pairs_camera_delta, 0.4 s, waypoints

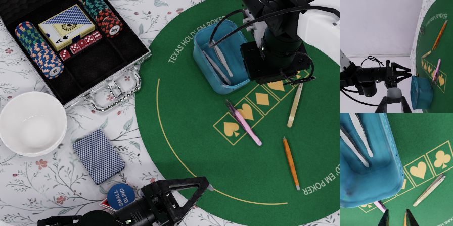R 173 -64 885, 0 36 93, 97 -21 8, 20. L 47 112 757, 86 -45 22, -5 36 93, 17. Camera 879, 5 -36 -93

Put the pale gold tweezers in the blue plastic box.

R: position x=+38 y=+38 z=-5 rotation rx=-0.2 ry=+3.3 rz=+17.6 grip=+1 | L: grip=-1
